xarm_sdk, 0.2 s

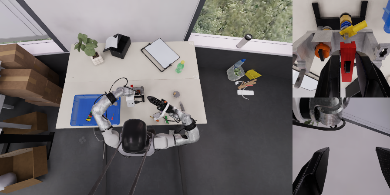R 226 -63 388, 45 88 13, -38 7 92, 59. L 313 55 189, 27 0 -96, -9 100 -3, 18. Camera 19 -43 1053, 30 0 -95, 3 -100 1
right.set_servo_cartesian([226.0, -63.3, 388.0, 82.2, 21.6, 149.8])
right.set_gripper_position(603)
left.set_servo_cartesian([312.7, 55.4, 189.2, -178.3, 15.4, -174.5])
left.set_gripper_position(181)

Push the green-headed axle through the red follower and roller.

right.set_servo_cartesian([262.0, -94.1, 371.7, 82.2, -5.6, 146.3])
right.set_gripper_position(608)
left.set_servo_cartesian([313.6, 55.4, 191.0, -177.8, 15.3, -174.3])
left.set_gripper_position(35)
